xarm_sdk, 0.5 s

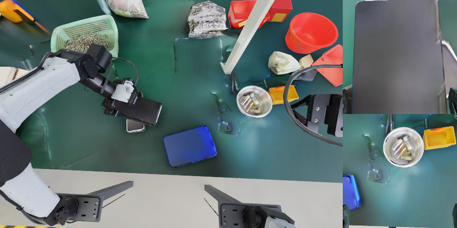R 278 -346 309, 47 3 -88, 4 -100 -1, 98. L 369 127 75, -14 -53 -84, -96 27 -1, 98. Camera 152 -50 619, 32 4 -95, 4 -100 -2
right.set_servo_cartesian([277.8, -346.0, 308.8, -179.5, -28.0, 2.1])
right.set_gripper_position(850)
left.set_servo_cartesian([369.3, 126.6, 74.9, -179.4, -33.2, -106.2])
left.set_gripper_position(850)

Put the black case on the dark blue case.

left.set_servo_cartesian([367.4, 130.2, 65.1, -180.5, -32.0, -105.6])
